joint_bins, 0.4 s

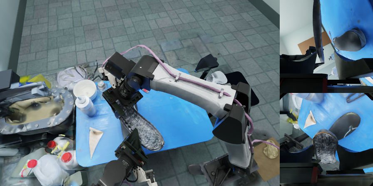R joints 39 125 119 -62 -15 16, 342 31 311, 12 43 -89, 45 -83 -34, 76. L joints -56 78 18 38 -1 105, 238 28 283, 54 -75 -39, 0 46 -89, 60. Camera 115 47 860, 44 -17 -88, -36 -93 0

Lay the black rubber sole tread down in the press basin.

128 128 128 128 128 128 104 127 133 129 133 126 127 164
